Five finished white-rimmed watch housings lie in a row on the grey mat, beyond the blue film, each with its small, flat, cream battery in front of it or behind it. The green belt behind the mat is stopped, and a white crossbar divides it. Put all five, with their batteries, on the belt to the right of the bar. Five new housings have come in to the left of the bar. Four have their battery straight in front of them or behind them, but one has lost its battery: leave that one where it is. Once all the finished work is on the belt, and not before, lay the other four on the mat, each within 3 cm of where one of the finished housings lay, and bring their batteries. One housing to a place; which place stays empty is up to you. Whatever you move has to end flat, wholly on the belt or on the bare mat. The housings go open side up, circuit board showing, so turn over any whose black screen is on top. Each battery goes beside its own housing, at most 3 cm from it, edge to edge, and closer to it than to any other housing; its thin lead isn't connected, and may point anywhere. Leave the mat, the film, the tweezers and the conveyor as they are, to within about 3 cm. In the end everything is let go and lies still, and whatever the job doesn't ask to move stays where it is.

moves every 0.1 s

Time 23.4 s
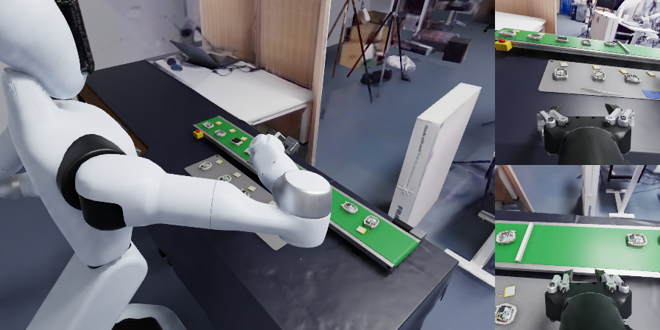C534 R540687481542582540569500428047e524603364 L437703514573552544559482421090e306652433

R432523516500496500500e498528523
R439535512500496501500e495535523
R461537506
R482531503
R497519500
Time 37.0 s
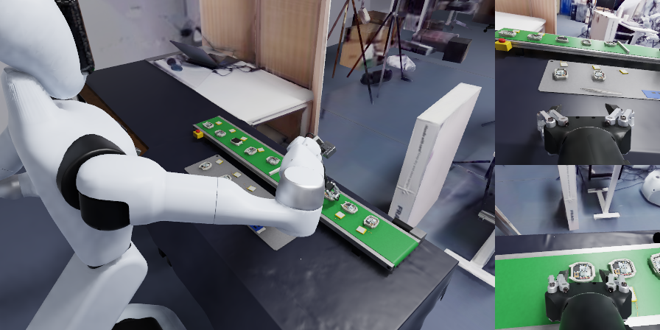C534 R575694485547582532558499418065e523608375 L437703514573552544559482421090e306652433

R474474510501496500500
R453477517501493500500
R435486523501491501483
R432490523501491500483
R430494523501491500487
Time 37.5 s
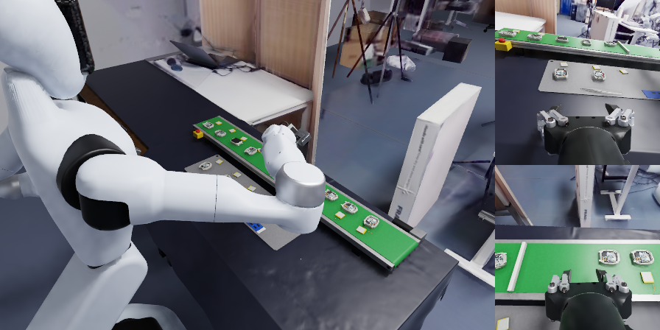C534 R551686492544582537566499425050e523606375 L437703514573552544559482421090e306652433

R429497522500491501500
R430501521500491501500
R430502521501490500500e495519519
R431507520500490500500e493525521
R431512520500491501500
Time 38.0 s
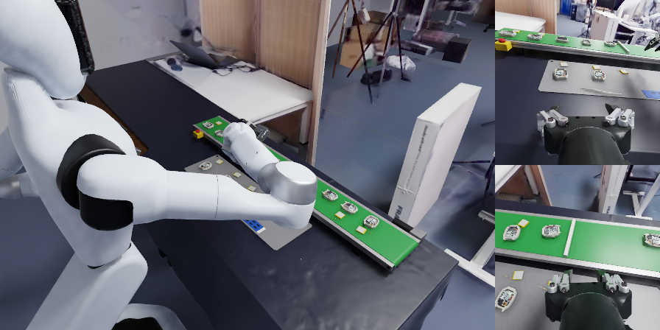C534 R518688502538582543576499435048e521612384 L437703514573552544559482421090e306652433

R440522518501493501500
R449533514500494501500
R468537506499496501500
R485530503e492522504
R498516500e495515499
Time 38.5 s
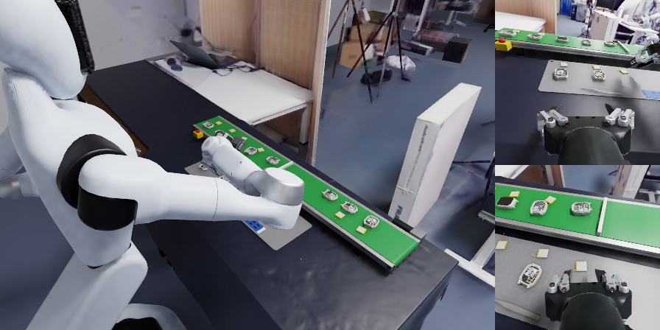C534 R501702506534582546581499441048e517622392 L437703514573552544559482421090e306652433

R497506501
R499497503
R499498502
R499498502
R499498502
R499499501
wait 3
R504507507
R508514513
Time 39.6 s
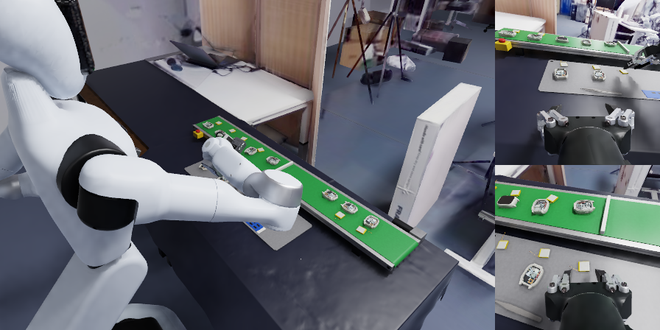C534 R501703509533582547581501441048e516623393 L437703514573552544559482421090e306652433

R511517511
R510517508499500499500
R506512504499499500490
R502507499499500500490
R502504498499500500466
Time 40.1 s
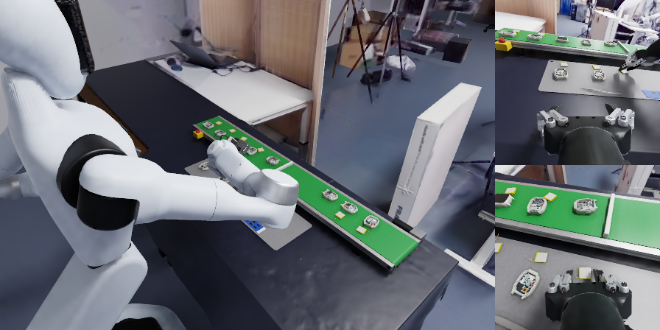C534 R503707512533582547581500442036e514625396 L437703514573552544559482421090e306652433

R501503498499500500471
R501503498500500500481
R501502498500501499486
R501503497499501500486
R499502498499500500486
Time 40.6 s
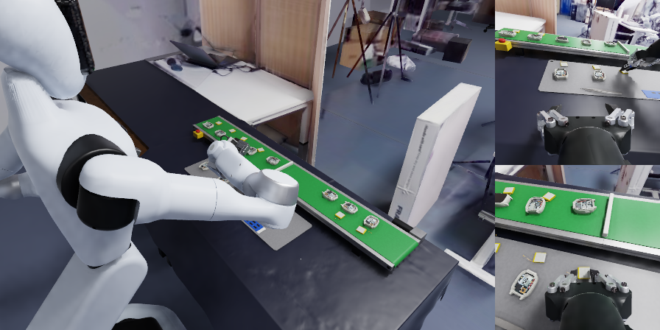C534 R504708512534582547581500441026e515625396 L437703514573552544559482421090e306652433

R499492499
R499483499
R501475501e503497496
R503471503e503497495
R501482502
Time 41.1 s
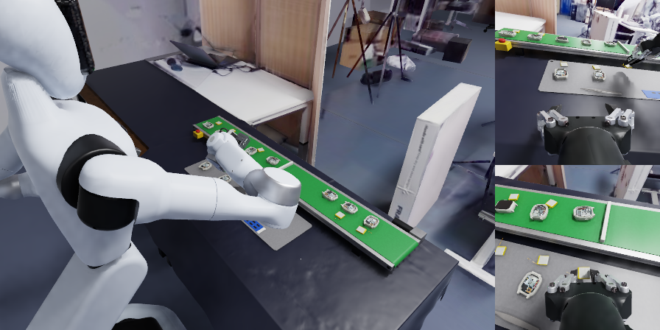C534 R503700511533582546581500442026e515624395 L437703514573552544559482421090e306652433

R501492502
R502497501
R502497501
R502497501
R502497501
R502497501
R501498500
hold
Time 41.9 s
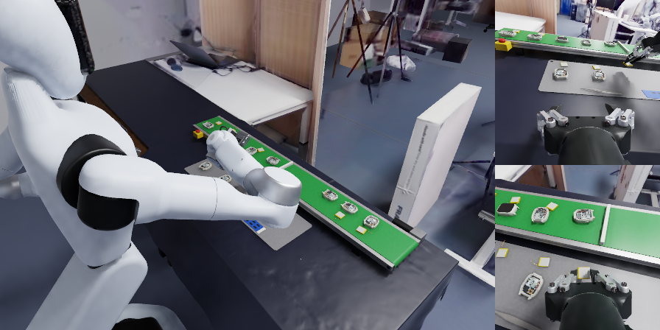C534 R503699512534582546581500442026e516623394 L437703514573552544559482421090e306652433

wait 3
R503490499
R505481497
R522472489
R536471480501501500490
R551477473501503500490
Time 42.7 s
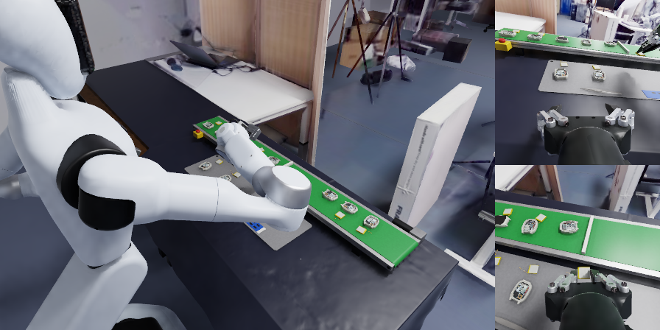C534 R515689505534582546580500440026e520617386 L437703514573552544559482421090e306652433

R551486472500503500490
R555494469500503500490e506492461
R555497469500503500490
R558501467500504500490
R557503468
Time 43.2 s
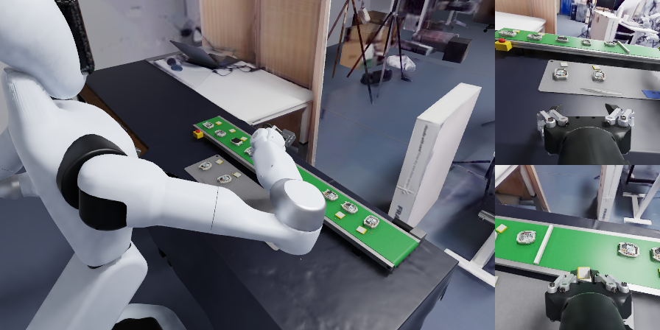C534 R542686490536582545578500437026e523612367 L437703514573552544559482421090e306652433

R558506468500503500490
R558509467499504500490
R544516474499503500490e500491487
R533522480e501492494
R515522489
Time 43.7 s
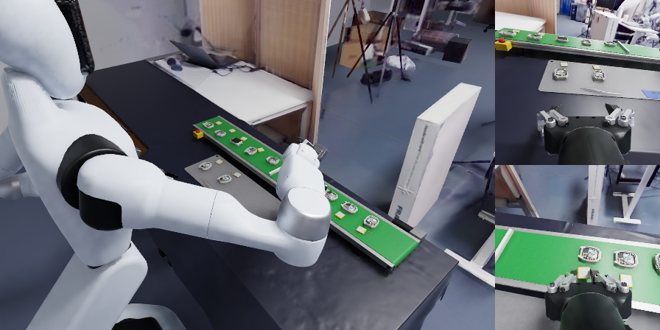C534 R564692479538582544575500434026e523609359 L437703514573552544559482421090e306652433

R506518494
R499511499500501501519
R498508499499500501519e502491504
R500504499499500500515e502490504
R501502499499500500505
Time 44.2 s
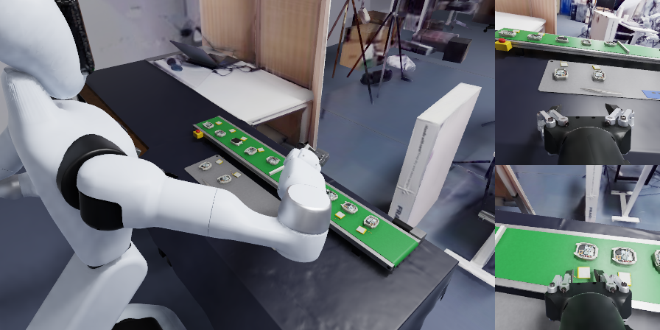C534 R565695478538582543575500434043e523607360 L437703514573552544559482421090e306652433

R499502499
R500502499
hold
hold
hold
hold
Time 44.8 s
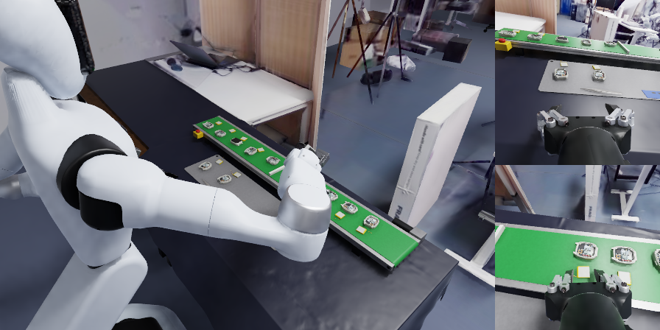C534 R565695478538582542575500433044e523607360 L437703514573552544559482421090e306653433

hold
hold
hold
R500490500 L510498502499501504474
R500480499 L520496504499503507474
R501469482501500499500 L543489509499506511482e525527582
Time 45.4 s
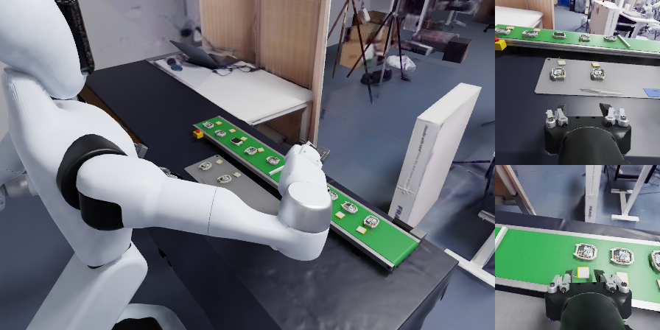C534 R565691476537583542575500434044e522605357 L441704515569560540559485421066e312656444

R502463466502501498500 L557492511498507517500e534505661
R503471448502502498522e489479447 L566490514500511519500
R500481443502501499522e484482443 L564499513499511524500e589456673
R500493436501501499516 L550499518501509522500e587448632
R499497437501501499500 L537498521502507518500e576448593
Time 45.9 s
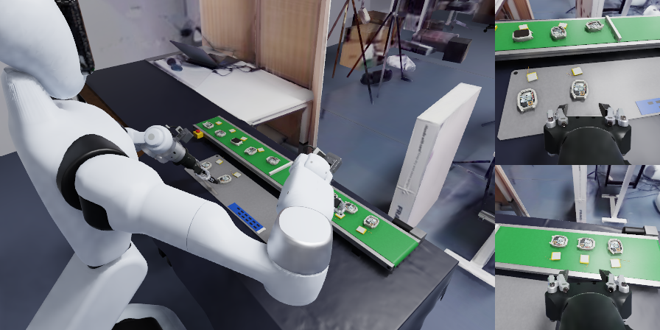C534 R567680449541580544573500431065e515598331 L468703517555579527550494414065e335650505

R498499439501502499500 L520497520503503511500e545460554
R499500441 L507496513504501503500
R498500457501501499500 L499503500
R499501469
R497501487 Le502487510
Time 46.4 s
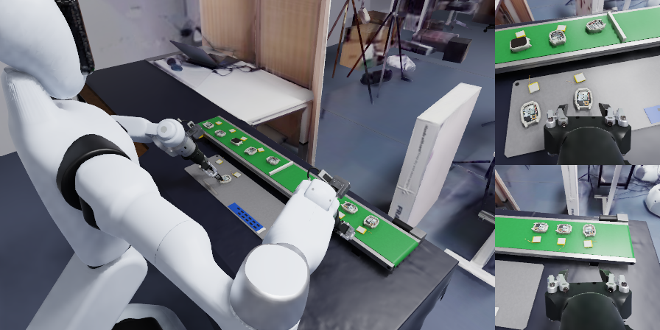C534 R568680426543579544571500430066e504596313 L471702521550582528549500413065e345641517

R499502494 Le502487510
R498501500 L499499502
R498501500
R498501500
R498501500
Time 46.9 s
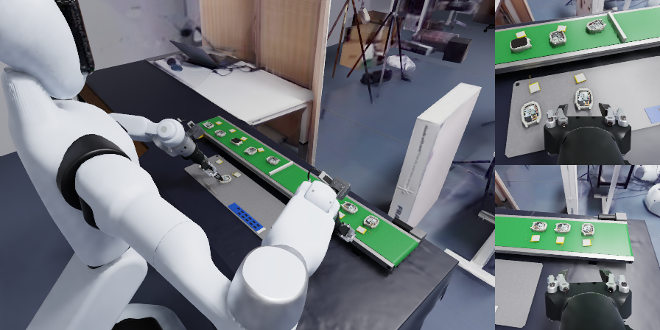C534 R568680426543579544571500430066e503596312 L471702522550582529549500413065e345639519

hold
hold
hold
hold
hold
L507508503499499500500
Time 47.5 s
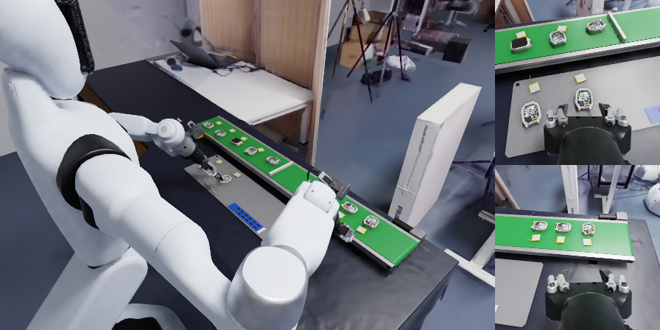C534 R568680426543579544571500430066e503596312 L471702522550582528549500413065e346638520

L514516506499498500500
L516518507
L513516506500498500500e518494508
L507509505501498500489e514486512
L502504503501500501489
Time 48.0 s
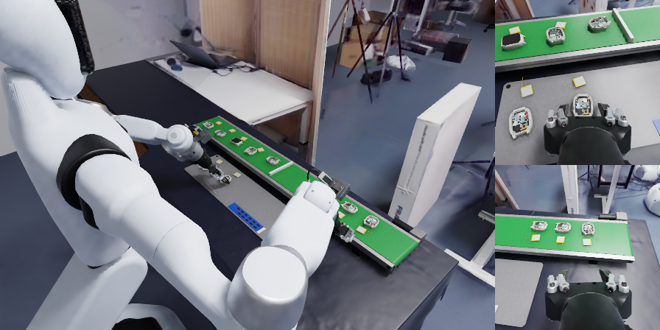C534 R568680426543579544571500430066e503596312 L477709524550582529552499414059e352638522

L499502502500500501465
L499501501500500501471
L500500500500500500481
L500500501500500500486
L500500500500500500486
L500500501501500500486
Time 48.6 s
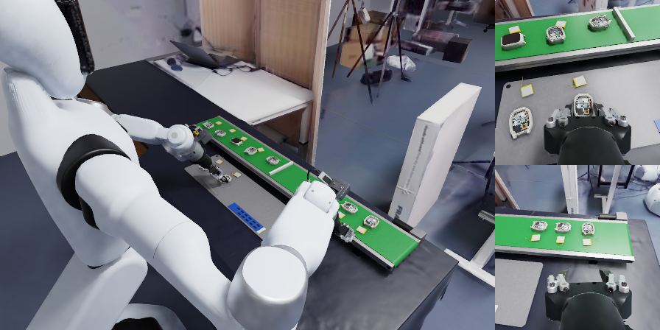C534 R568680426543579544571500430066e503596312 L477709524549582529552500414041e353637522

L500491501
L500482499
L501474500e503480512
L502472501e503476513
L501483502
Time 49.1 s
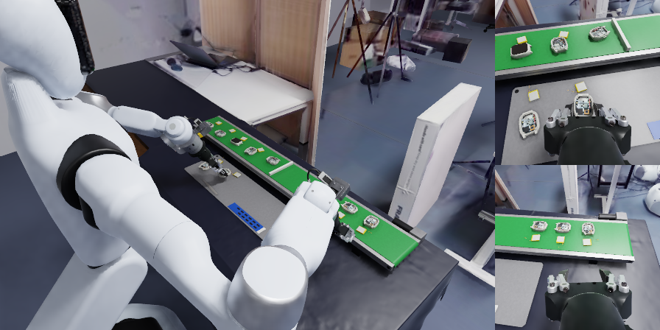C534 R568680426543579544571500430066e503596312 L477700525549582530552500414041e353631525

L502494499
hold
hold
hold
L503489499
L507479498
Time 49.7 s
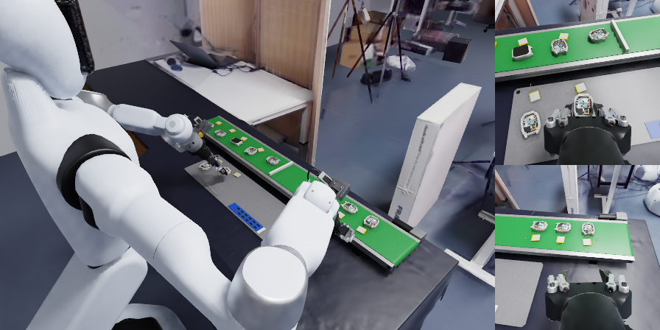C534 R568680426543579544571500430066e503596312 L477698524548582530552501415041e356630526

L529470493500503499490
L547468488500505499490e546489509
L560475485500505499490e559488507
L564484488501505499490
L565495484500506500490
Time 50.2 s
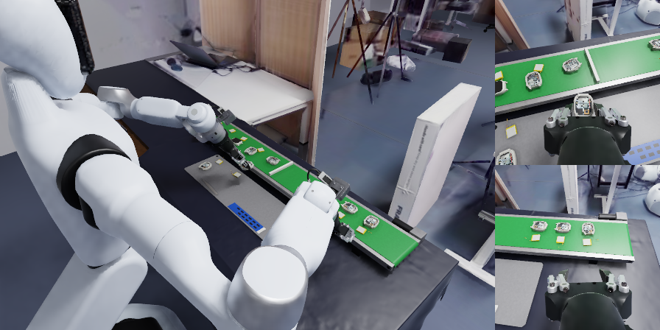C534 R568680426543579544571500430066e503596312 L502687517552582525544500410041e379627527

L565498485500506500490
L565499485500505500490e561485489
L565500486500505500490e561479487
L565500488502505500490
L565502488501505501490
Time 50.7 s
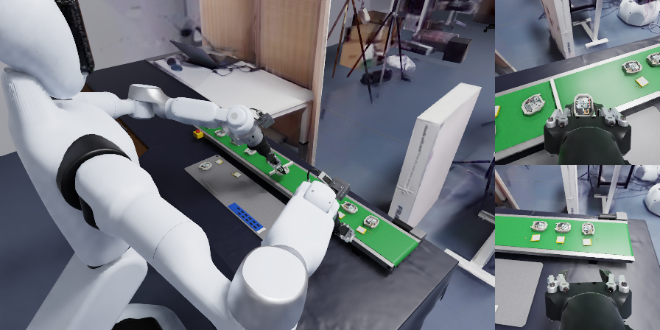C534 R568680426543579544571500430066e503596312 L536686508554582519533499406041e409623520

L564506486500505501490
L564507490501504500490
L549515494501503500490
L536520497501502501490
L516521503e520488483
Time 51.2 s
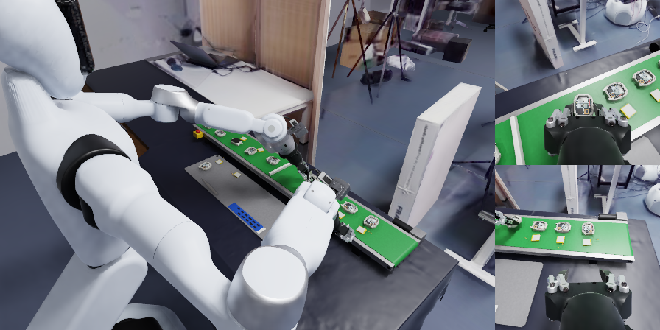C534 R568680426543579544571500430066e503596312 L561693501555582514526498404041e431617505

L505516504e510487494
L500508507502500500519
L500504502501500500519
L501501498500500500515
L500500498e502493500
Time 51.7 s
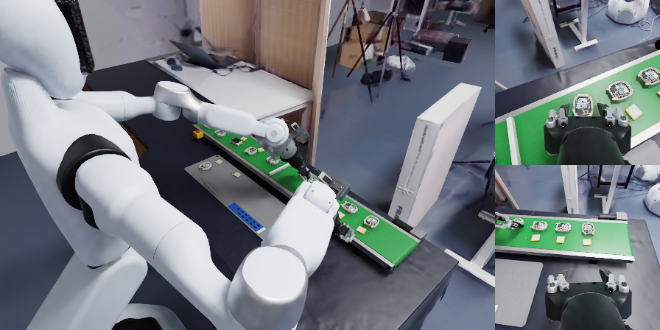C534 R568680426543579544571500430066e503596312 L561696502555582515527500404059e433614504

Le501493501
hold
hold
L500501498
L500501499
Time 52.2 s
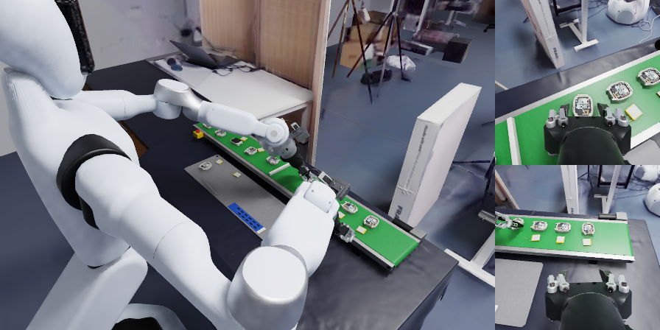C534 R568680426543579544571500430066e503596312 L562696502555582515527500404059e434612504

hold
hold
hold
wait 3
L498489500
L496479501
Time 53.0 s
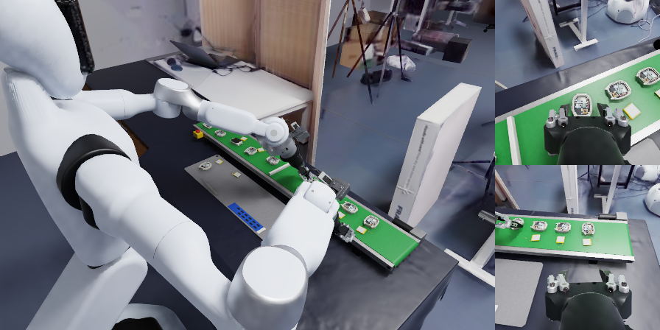C534 R568680426543579544571500430066e503596312 L561694502555582515527500404059e432611506

L474476511500494499500
L452480519500489499500e463489539
L438490520500487500490e455491541
L435493518501488501490
L434498516500488501492
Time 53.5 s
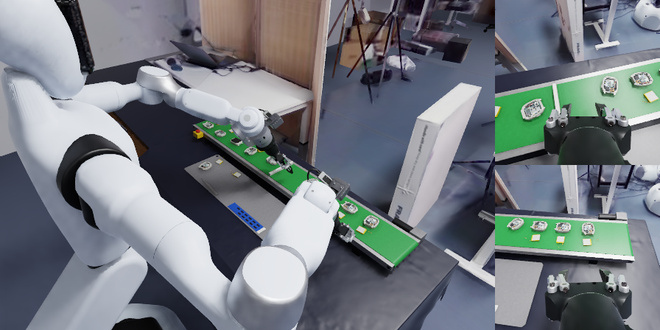C534 R568680426543579544571500430066e503596312 L535686513550582528548501412050e414608521

L434500518499487500500
L434502516499488500500
L434503517500488500500
L434507518500487500500e451512514
L434512518499487500500e451514511
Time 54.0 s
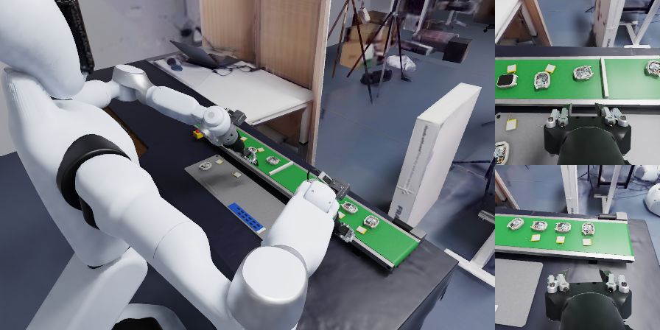C534 R568680426543579544571500430066e503596312 L502688524542582539568500427049e391611531

L441525516499488500500
L450534514500490500500
L467537507500494501500
L483533503
L495518500
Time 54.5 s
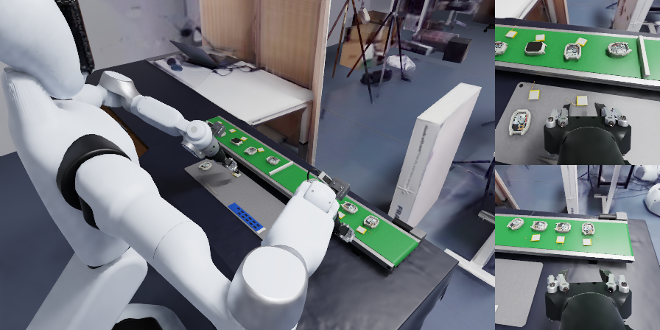C534 R568680426543579544571500430066e503596312 L485702529538582544576500435049e378616532

L497507500
hold
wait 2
L505507506
L510515511
L509517512
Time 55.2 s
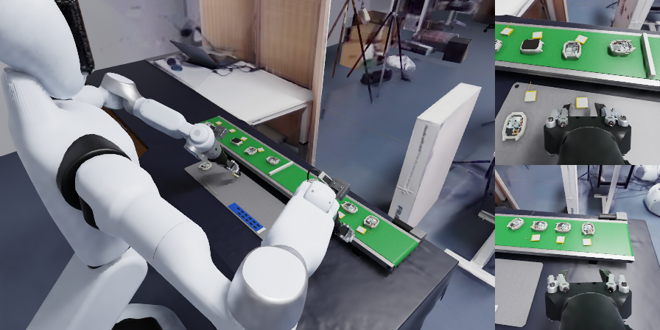C534 R568680426543579544571500430066e503596312 L487706531538581544576499435049e380618531

L506516511
L503510507500500501490
L499506503500500501490
L499502500500500501466
L499502499500500501471
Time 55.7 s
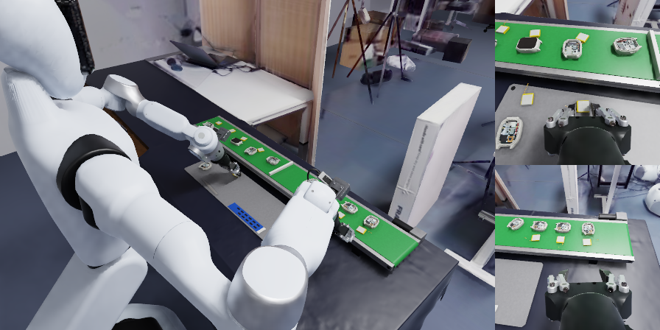C534 R568680426543579544571500430066e503596312 L489709533537582544576500435029e381619531

L499502499500500500481
L498501500500500500486
L499501500500500500486
L499501500500500501486
L499491500
L499482500
L502474501
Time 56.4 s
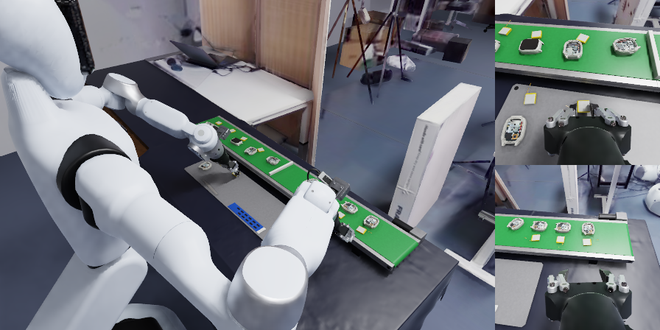C534 R568680426543579544571500430066e503596312 L488706533536582544576501435026e381618531

L503472502
L503482501
L502491501
L501497500
L501498501
L501498501
L501498500
L501498500
hold
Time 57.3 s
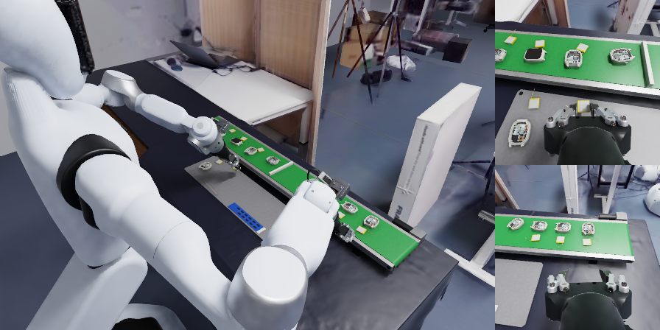C534 R568680426543579544571500430066e503596312 L488700533537582544576501435026e380615532

hold
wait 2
L503490498
L505479497500501499490
L524471485500507499490
L538470476500511500490
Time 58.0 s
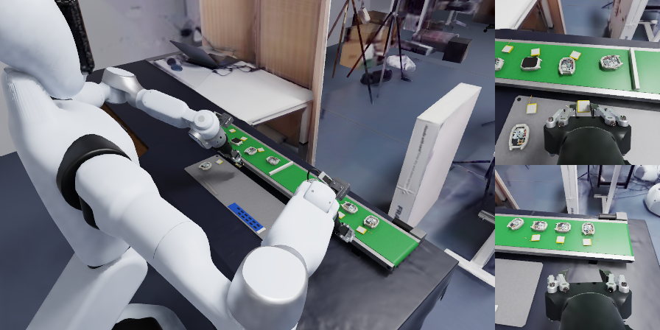C534 R568680426543579544571500430066e503596312 L494692529539582541572501431026e384613532

L552476467500513499490
L555485466500514499490
L556495464500515500490
L556497466500514500490
L556500466500514500490e541506480
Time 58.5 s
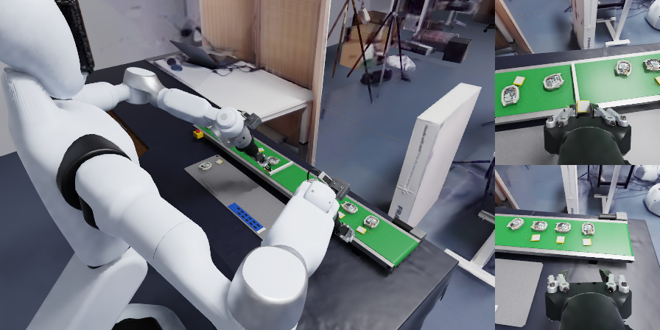C534 R568680426543579544571500430066e503596312 L522686511549582529551500414026e405611525

L555502467501514499490e540506477
L554508466500514500490
L553512466500514501490
L542515477501510500490
L530520485501507500490
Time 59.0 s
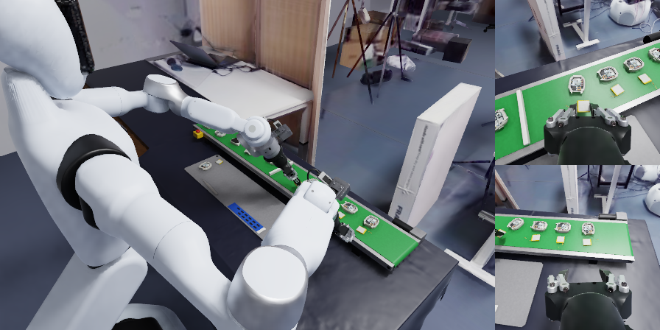C534 R568680426543579544571500430066e503596312 L548690494556581517530499405026e423612514

L514522495500503501490e515496488
L503520499e508494494
L500509505501500500519
L500504502501500500519
L500501500501500500515
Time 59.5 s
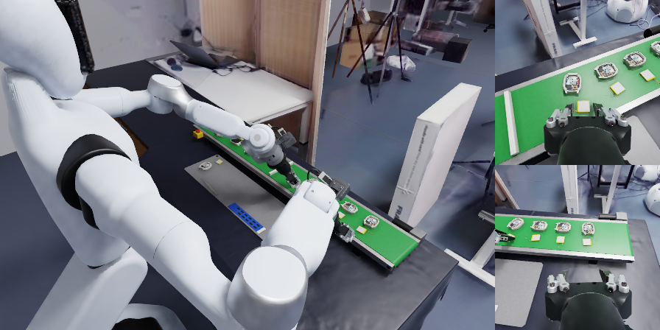C534 R568680426543579544571500430066e503596312 L550696493555582516528500404042e427611511

Le502495499
Le502495500
hold
hold
hold
L498490501
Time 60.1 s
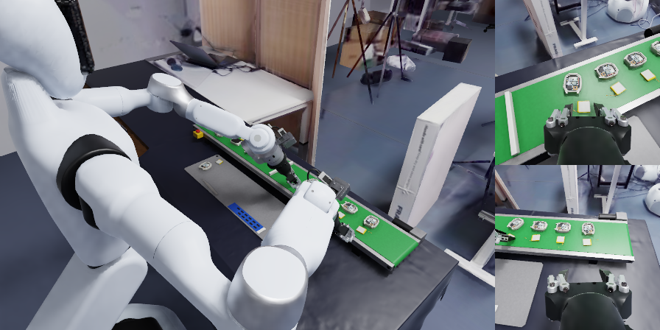C534 R568680426543579544571500430066e503596312 L550696493555582516528500404044e426610512

L496479502
L475476516500495500500
L455479526500491500500
L441489530500491500520
L440492527499491499520
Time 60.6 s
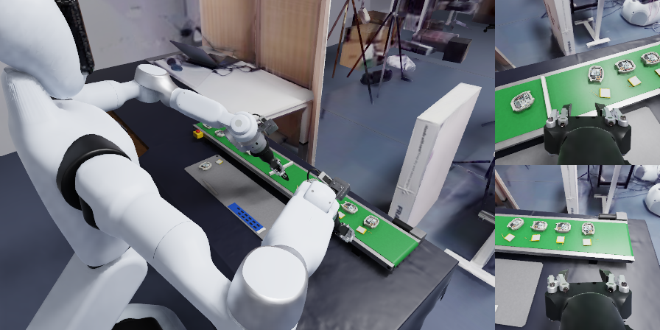C534 R568680426543579544571500430066e503596312 L531687504553582523540500408055e412606523

L437497527499491500513
L437499527499491500500
L436501527500490500500
L436502528500490501500
L436503526499491501500e442507511
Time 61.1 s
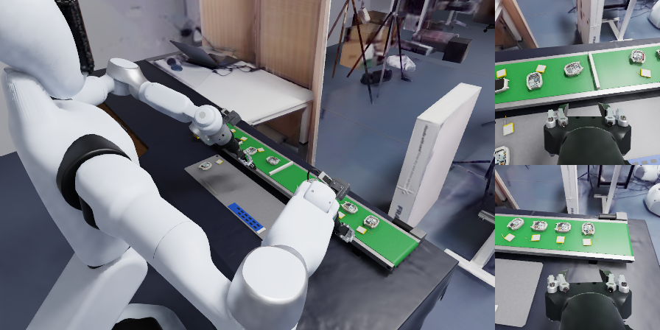C534 R568680426543579544571500430066e503596312 L500686519548581532556500417063e384605533

L436502529499490501500e439508507
L436503529499490500500
L437501529500490500500
L437507529500490500500
L437511528500490500500
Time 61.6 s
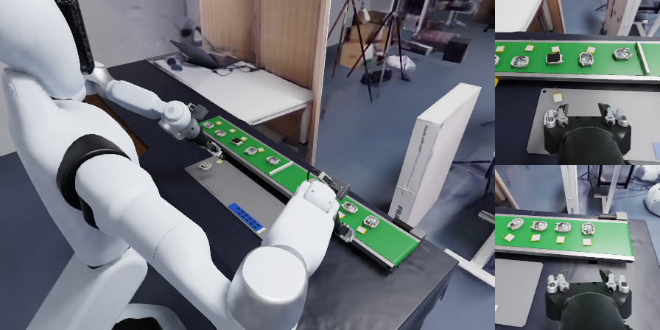C534 R568680426543579544571500430066e503596312 L468688535542581541570500428063e355606533

L441525525499491501500e449504489
L449534522499492501500e459507488
L467536513499494501500
L483531506500497501500
L494518501
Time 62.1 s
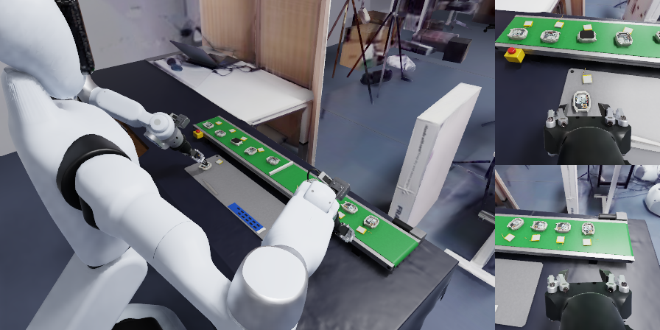C534 R568680426543579544571500430066e503596312 L451701543538581544576500435063e341608530

L496508500
hold
hold
L505508506
L509515511
L509518512499499501500
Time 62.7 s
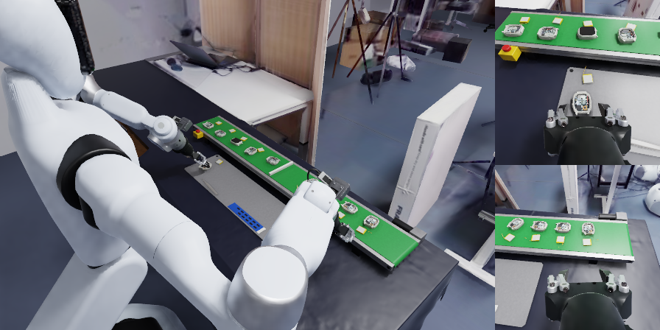C534 R568680426543579544571500430066e503596312 L453706545538582544576500435063e344610530

L507516511
L503510506500499500491
L499506502500499500491
L498503500500499500466
L499502500500500500471
